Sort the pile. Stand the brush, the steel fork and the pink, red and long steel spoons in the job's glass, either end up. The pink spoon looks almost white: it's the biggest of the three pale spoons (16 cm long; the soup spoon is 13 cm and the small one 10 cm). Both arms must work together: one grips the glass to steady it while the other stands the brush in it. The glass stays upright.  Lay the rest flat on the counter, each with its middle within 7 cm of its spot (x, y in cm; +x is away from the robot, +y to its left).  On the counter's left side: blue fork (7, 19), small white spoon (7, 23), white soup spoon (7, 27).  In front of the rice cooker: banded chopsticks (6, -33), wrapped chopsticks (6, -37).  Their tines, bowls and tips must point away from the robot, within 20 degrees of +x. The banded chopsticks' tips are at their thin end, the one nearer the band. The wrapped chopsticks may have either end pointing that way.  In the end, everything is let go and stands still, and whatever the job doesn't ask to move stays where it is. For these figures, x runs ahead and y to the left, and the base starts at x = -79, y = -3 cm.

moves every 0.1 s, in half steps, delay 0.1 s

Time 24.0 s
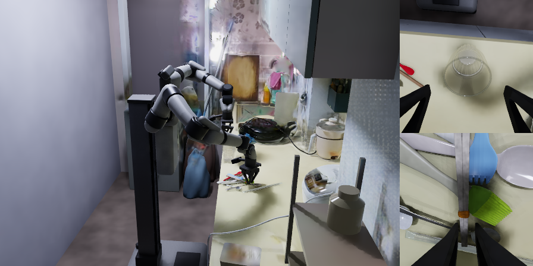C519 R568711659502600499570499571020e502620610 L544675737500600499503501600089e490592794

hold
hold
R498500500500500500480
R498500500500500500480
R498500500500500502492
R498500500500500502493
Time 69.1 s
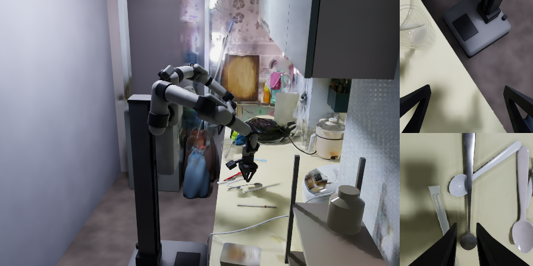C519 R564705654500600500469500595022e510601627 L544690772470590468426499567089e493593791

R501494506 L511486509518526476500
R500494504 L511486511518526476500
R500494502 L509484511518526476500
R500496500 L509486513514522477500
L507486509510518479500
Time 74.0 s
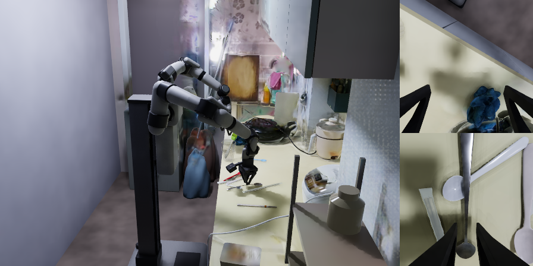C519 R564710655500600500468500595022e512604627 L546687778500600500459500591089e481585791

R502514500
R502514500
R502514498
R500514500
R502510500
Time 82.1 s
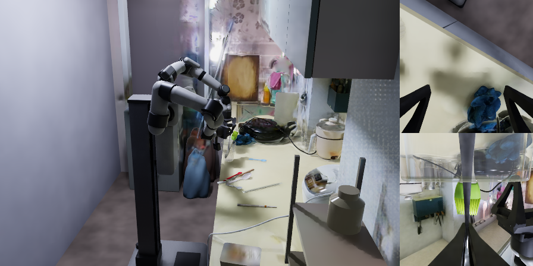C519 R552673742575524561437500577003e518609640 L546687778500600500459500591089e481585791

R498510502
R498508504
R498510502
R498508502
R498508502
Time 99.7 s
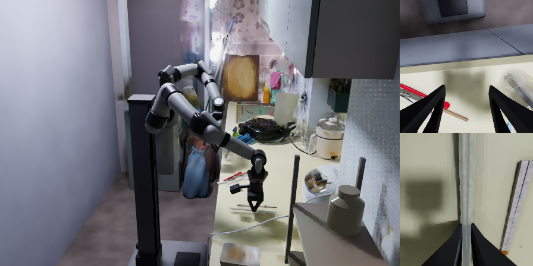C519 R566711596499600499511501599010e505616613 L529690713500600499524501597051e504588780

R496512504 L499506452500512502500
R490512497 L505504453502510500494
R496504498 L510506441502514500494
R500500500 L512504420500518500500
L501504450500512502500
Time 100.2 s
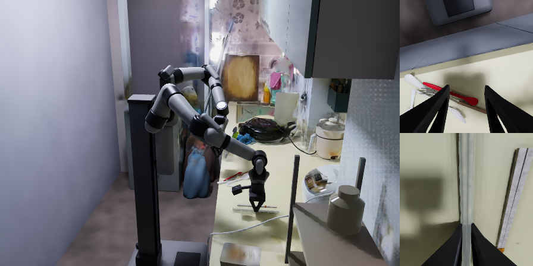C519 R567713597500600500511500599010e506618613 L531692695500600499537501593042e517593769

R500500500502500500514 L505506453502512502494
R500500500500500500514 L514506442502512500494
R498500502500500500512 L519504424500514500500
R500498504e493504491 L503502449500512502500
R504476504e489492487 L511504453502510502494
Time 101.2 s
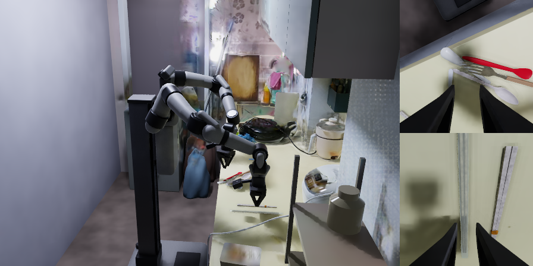C519 R567704597500600500511500599022e503613610 L539694669499600499553501585028e530604745

R496450500 L526504435500510500500
R504452500 L511504449500510500500
R502474500 L507516467500506500500
R498492502 L508524477
R498496502 L504526482500504502500
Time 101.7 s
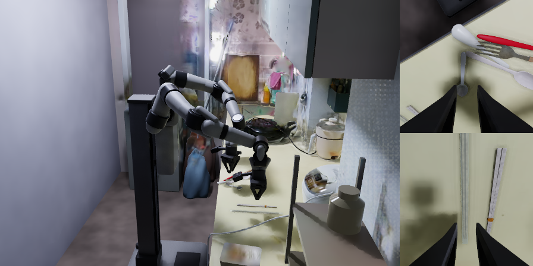C519 R568697597500600500511500599022e502610610 L544697659500600500557500582025e531609736

R498496502 L500520484
R498496502 L500514484
R498496502 L498510484
R498496502 L499508486
R498496502 L499506488498502500500
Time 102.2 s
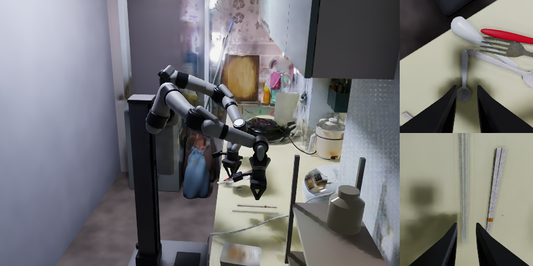C519 R568697597500600500511500599022e502610610 L545701657500600500558500581025e532613732

R498498502 L501506488
L501506490
R496498502 L499506490498502502500
R498498502 L497502490
R498498502 L497500492
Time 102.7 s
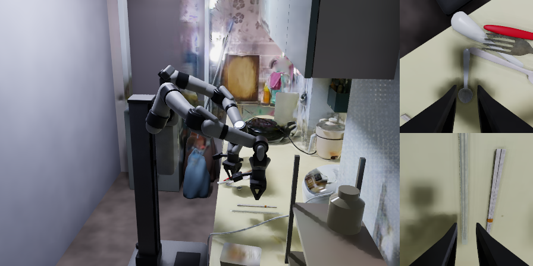C519 R567697597500600500510500599022e502610610 L546703655500600500559500581025e532615730

L497498494
L497498494
L497498494
L497498494
L500498496
L500498496
L500498496
L498498496
L498498496
L498498496
L498498498
L498498498
L498496498
R500496500
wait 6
L500502500
L500506500
L500510502
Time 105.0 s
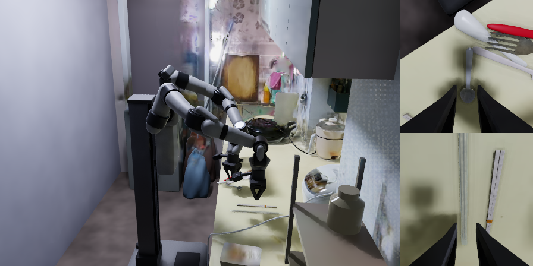C519 R567697597500600500510500599022e501609610 L545703655499600499559501581025e532616730

L500512500
L500512502
L500512502
L500514502
L498514504
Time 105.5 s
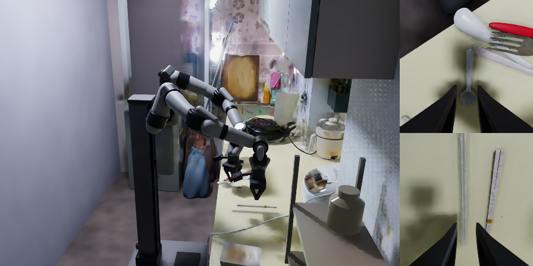C519 R567697597500600500510500599022e501609610 L546706654499600499559502581025e532617730

L496512504
L498512504
L498512504
L498514504
L498516504
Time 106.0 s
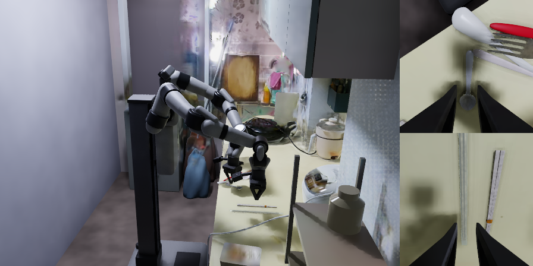C519 R567697597500600500510500599022e501609610 L546708655499600499559502581025e532619729

L498516502
L498514502
L496514502
L496514504
L498516504
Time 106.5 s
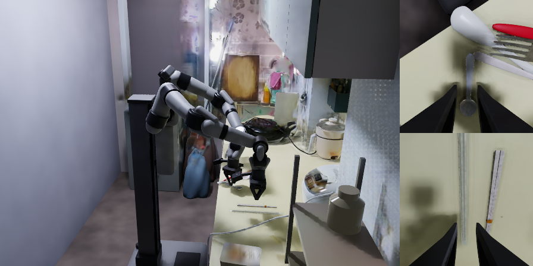C519 R567697597500600500510500599022e501609610 L546710654499600499559502580025e532620729

L500512504
L498510502
L498510502
L500510502
L500510504
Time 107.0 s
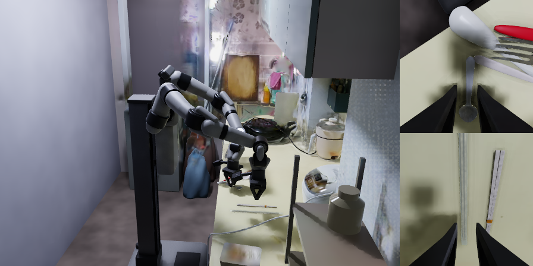C519 R567697597500600500510500599022e501609610 L546712654499600499559502581025e532622729

L498510504
L496510502
L498512502
L500510502
L498510504
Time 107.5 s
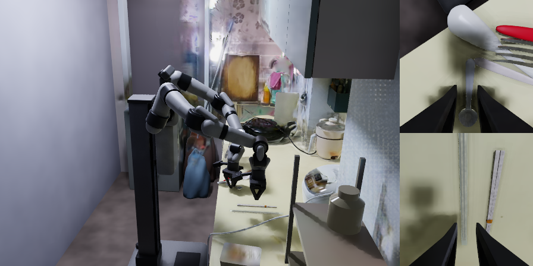C519 R567697597500600500510500599022e501609610 L546714654499600499559502581025e532623728

L500500500
hold
hold
hold
L500502502500500500476
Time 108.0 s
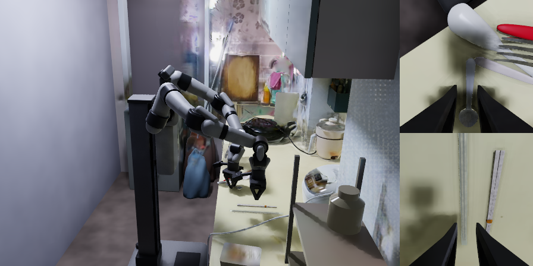C519 R567697597500600500510500599022e502609610 L546714654499600499559502580025e532623728

L500500502500500500476
L498500502500500500490
L498500502500500500494
L500500502500500500494
L500500502500500500494
L498490502
L498480502
L500444502
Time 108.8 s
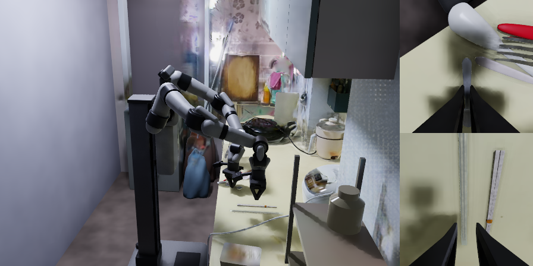C519 R567697597500600500510500599022e502609610 L546713654499600498559502580006e532621728

L502412504
L510394503
L511396505
L507438507
L507476507
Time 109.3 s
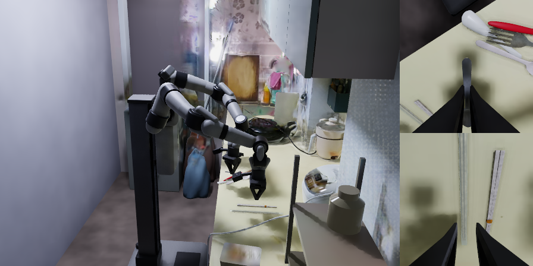C519 R567697597500600500510500599022e502609610 L546691653499600497559503581006e531610731

L501500508
L501502510
L499502508
L499502508
L499502508
L499502508
L499502508
L501500506
hold
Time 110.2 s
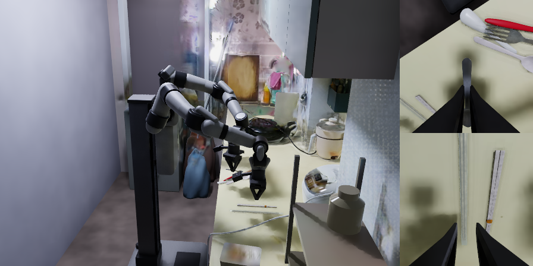C519 R567697597500600500510500599022e501609610 L546692654499600498559502581006e531608732

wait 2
L526500518500494500494
L551502533500486500494
L568502540500480500494
L551498525498486500494
R495498529500492500500 L542496520498488500494
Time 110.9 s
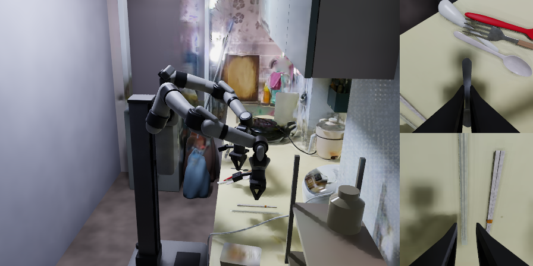C519 R567697597500600500510500599022e501609610 L554693661499600500552500585006e532609734

R490496559500484500500 L551498527498486500494
R493494577502478498500 L563498532496482500494
R501492548502486496500 L545498524496486500494
R496494545500488498500 L541498528496488500494
R491496553498484498500 L546498536496486500494
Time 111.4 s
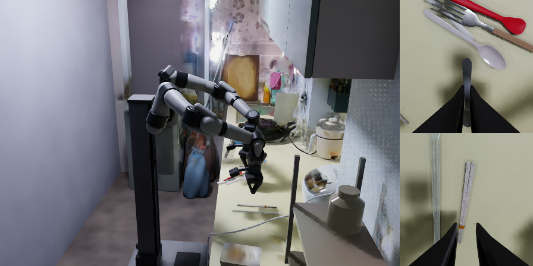C519 R564697610499600500497500600022e499606609 L566694669500600500543500590006e532610737

R491494577502478498500 L557500547498484500494
R499492554502486496500 L542500536498488500494
R499494550500486498500 L534500535496488500494
R494498561500484498500 L536498541496488500494
R492496581502480498500 L545500554498486500494
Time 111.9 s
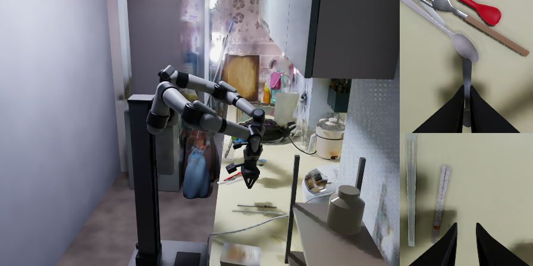C519 R561696625499600500483500598022e498604610 L576695679499600500533500594006e532611740

R498496560502484498500 L536500541498488500494
R500494556502484498500 L530500539496490500494
R494496565502482498500 L531498545496490500494
R492498579500480500500 L538500559496488500494
R498496560502486500500 L531500547498490500494
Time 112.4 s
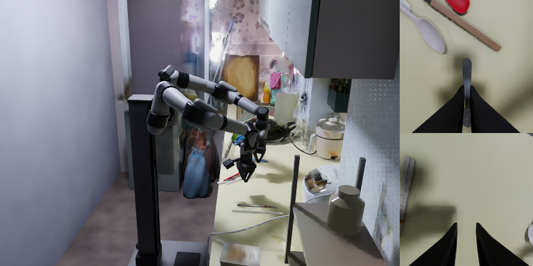C519 R558696640499600500468500595022e500602612 L585696692500600501525500597006e532612744

R498496559502484498500 L524502544498490500494
R493496567502482498500 L525500552496492500494
R490496579500478498500 L530500559496490498494
R494496561502484500500 L525500552498490498494
R496496559502486498500 L517502549498492500494
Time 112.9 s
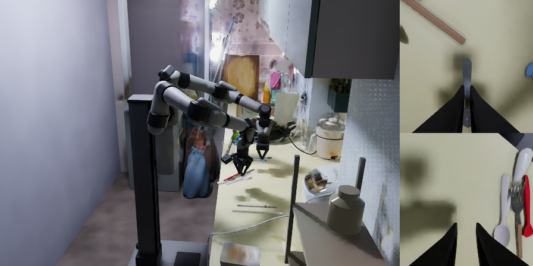C519 R556696654499600500455500590022e503602615 L590697705500600501519499598006e532613748

R493498567502482498500 L519500554496494500494
R488496582502478500500 L522502562496494500494
R492496563502484500500 L517502551498494500494
R492498559500486500496 L509502549498494500494
R488498565500482500500 L509500555
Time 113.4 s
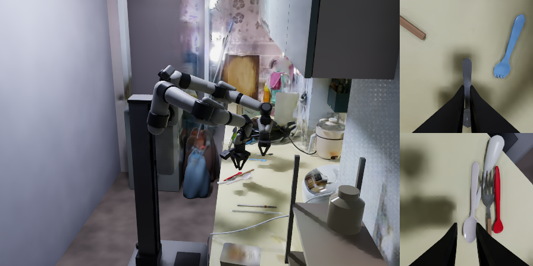C519 R554695669500600500443500582021e509603621 L594699720500600501514499599006e532614753

R486498582502478500500 L513500567
R490498559502484500500 L509500549
R492518543500488500500 L505504550496496500494
R494538537500490500500 L506504558
R490550541500488500500 L507504572498496500494
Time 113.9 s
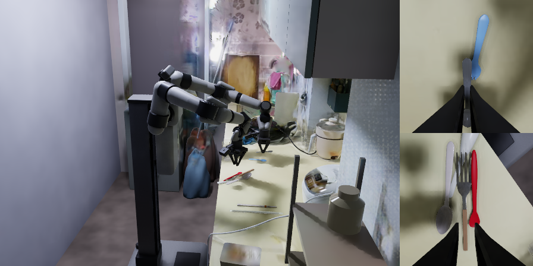C519 R552698682501600500433500574019e513605627 L597700735500600501514499599006e531616758

R491538531502492502500 L505502550
R498516516 L503524530
R503502508 L503548530
R503498506 L497560530496496502494
R505498506 L493548513496496504494
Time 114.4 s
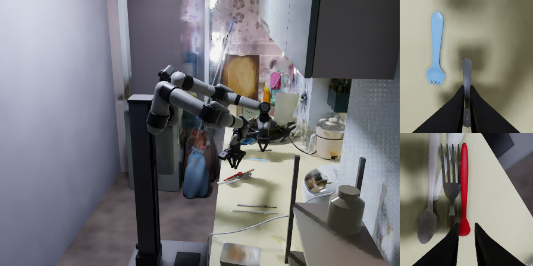C519 R551703686500600500430500571019e516610629 L598708748501600502511498599006e530621762

R503498506 L499530492
R502498504 L504512483
R503498506 L503506486
R503498506 L499502494496500500514
R503498506 L501498494496500500514
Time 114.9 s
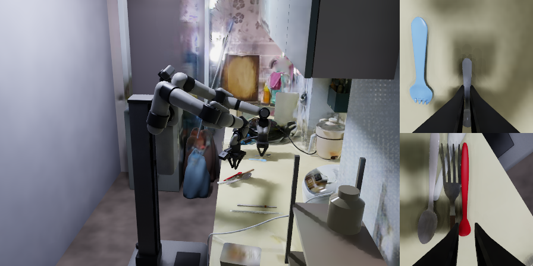C519 R551703686500600500430500571019e516610629 L597712748500600501511499599007e531626761

R503498506 L503496494496500498512
R503498506 L503496490
R503498506 L501496492
R503498506 L501496494
R502498504 L502496496
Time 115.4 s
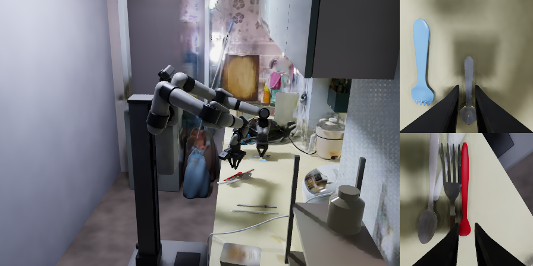C519 R551703686500600500430500572019e516610629 L597713747499600500511500599019e531625761

R502498504 L504470498
R502498504 L504450498
R502498504 L510438501e500452498
R502498504 L510456503e501464492
R500498504 L508466497
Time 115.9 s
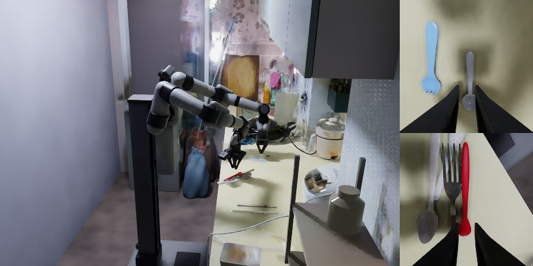C519 R551703685500600500430500572019e516610629 L597705748500600501512499599019e530620762

L503470494
L504470496
L506470503
L504476502
L502482504
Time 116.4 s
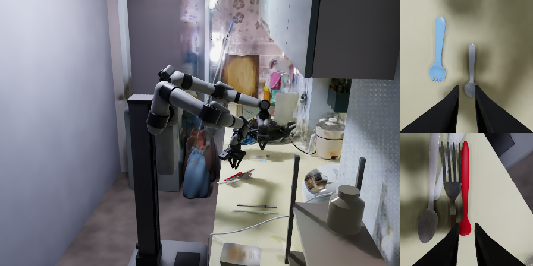C519 R551703686500600500430500572019e516610629 L597700746500600499511501599019e530616761

L502482502
L502482502
L502482502e501482488
L502484502e501480486
L508484495
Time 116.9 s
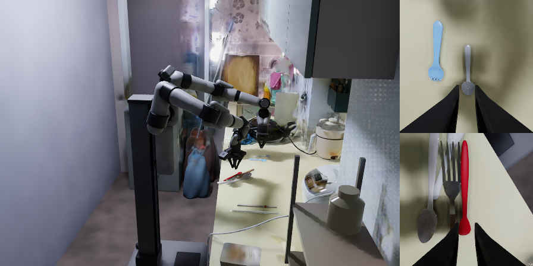C519 R551703686500600500430500572019e516610629 L596698749499600501512499599019e530614761

L509486487
L505494489
L503494494
L503494494
L503494494
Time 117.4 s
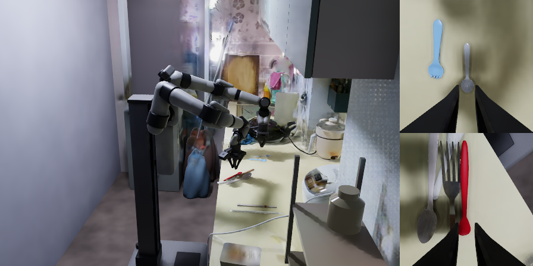C519 R551703686500600501430500572019e516610629 L597697748499600501512499599019e530613760

L505494493
L505494493
L505494493
L505494493
L505494493
L503494494
L503494494
L505494493
L505494493
L505494493
L505494493
L503494494
L503494492
L505494491
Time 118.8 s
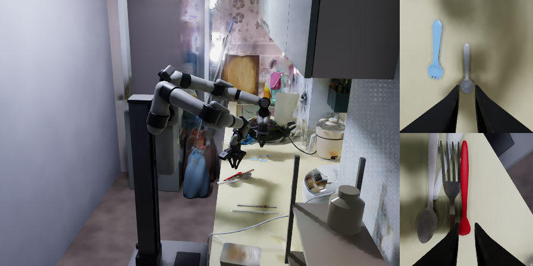C519 R551703686500600501430500572019e516610629 L597697748499600501512499599019e530613760

L505494493
L505494493
L503494494
L503494494
L505494493
R500504500 L505494493
R500508500 L505494493
R500510500 L505494493
R502510500 L503494494
R502510500 L503494492
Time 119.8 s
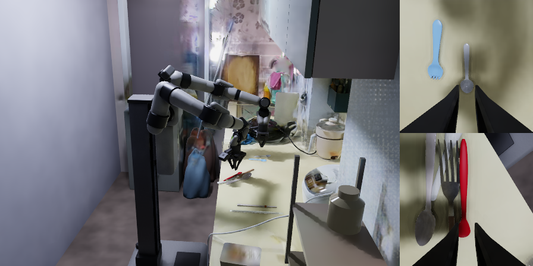C519 R551705686500600501430499572019e516611629 L597697748499600501512499599019e530613760

R502510500 L503494492
R502508500 L505494493
R502510498 L506494495
R500510498 L503494494
R500508498 L503494494
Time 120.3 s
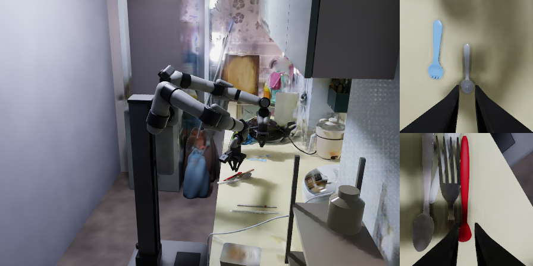C519 R552707686500600501430499572019e516613630 L597697748499600501512499599019e530613760

R500508498 L505492493
R500510498 L505494493
R500512498 L505492493
R498512498 L503494494
R498512498 L505494493
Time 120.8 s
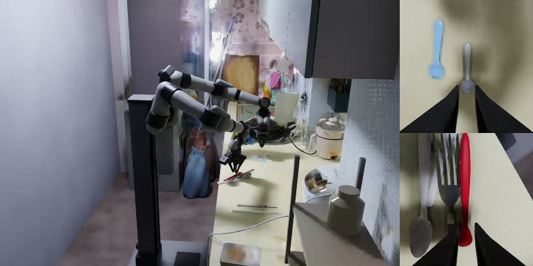C519 R552710686500600501431499572019e517615630 L597697748499600501512499599019e530613760

R498512498 L506492495
R500512498 L503494494
R498512498 L503494494
R498508498 L505492493
R498506496 L505492493
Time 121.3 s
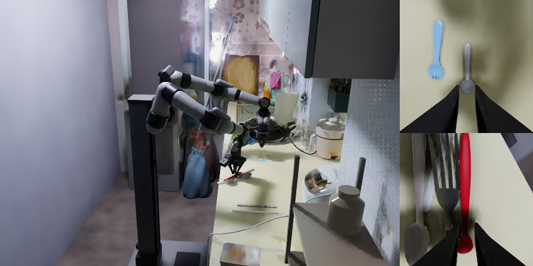C519 R552712686500600501431499572019e517617630 L597697748499600501512499599019e530613760

R500506496 L505494493
R498508498 L505494493
R498508498 L505492491
R498506498 L503492492
R500500500 L503494492
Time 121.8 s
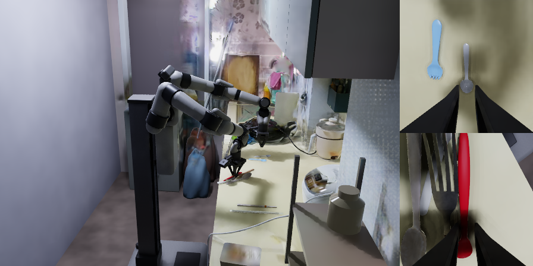C519 R552714686500600501430499572019e517618630 L597697748499600501512499599019e530613760

L505494493
R500498498 L505494493
R500496498 L503494494
R500498496 L503494492
R500498496500500500481 L503494492
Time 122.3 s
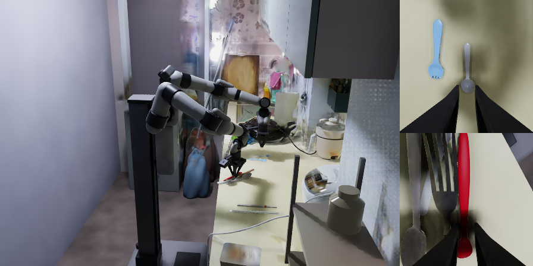C519 R552714686500600502431499572019e517618630 L597697748499600501512499599019e530613760

R500498496500500500481 L505494493
R500498498500500500494 L505494493
R498498498500500500494 L503494494
R500496498500500500494 L503492494
R500488498 L503494494
R500478498 L505494491
R498440496 L505494491
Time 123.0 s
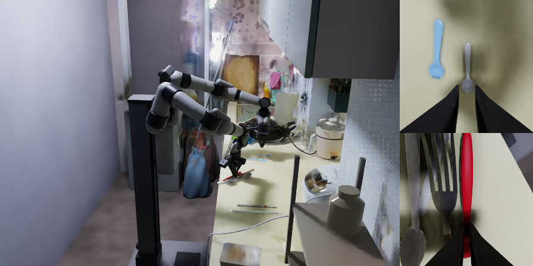C519 R551713687499600503431498572006e517615630 L597697748499600501512499599019e530613760

R501408494 L503494494
R509392489 L503494494
R511392491495500494494 L503494492
R507432491 L503494492
R505472493 L503492494
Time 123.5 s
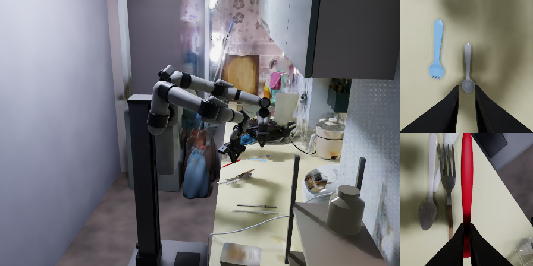C519 R550694687499600503431497572006e514604629 L597697748499600501512499599019e530613760

R501496492 L506494495
R499498490 L506494495
R499498490 L505494493
R499498492 L503494494
R499498492 L503494494
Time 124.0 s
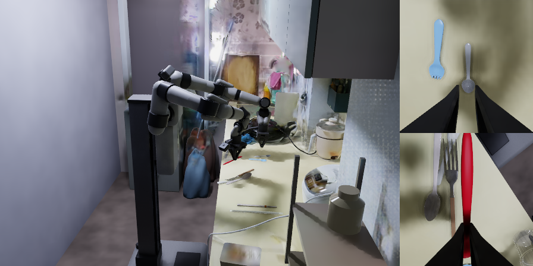C519 R552691688500600503431498572006e514602629 L597697748499600501512499599019e530613760

R497498492 L503494494
R499498492 L505492493
R499498492 L505494493
R499498492 L503494494
R499498492 L504494496
R499498492 L506492495
R499498494 L505494493
R500498496 L503494494
L503494494
L505492493
